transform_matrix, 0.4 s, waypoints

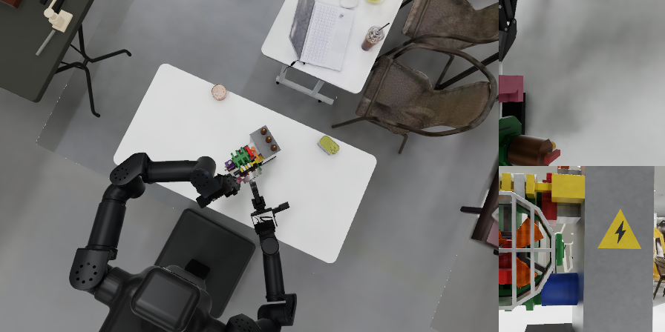R 475 -61 126, 72 69 0, 1 -1 -100, 71. L 437 -1 167, 25 -16 -96, 52 85 0, 15. Camera 423 -72 1383, 9 4 -100, 45 -89 0
right matrix: 0.691 0.009 0.723 0.475 -0.723 -0.008 0.691 -0.061 0.012 -1.000 0.001 0.126; gripper: 0.071
left matrix: -0.813 0.525 0.252 0.437 0.501 0.851 -0.156 -0.001 -0.296 0.000 -0.955 0.167; gripper: 0.015

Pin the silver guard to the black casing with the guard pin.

right matrix: 0.690 0.009 0.724 0.475 -0.724 -0.008 0.690 -0.061 0.012 -1.000 0.001 0.126; gripper: 0.070
left matrix: -0.810 0.524 0.264 0.437 0.500 0.851 -0.159 -0.001 -0.308 0.003 -0.951 0.163; gripper: 0.000
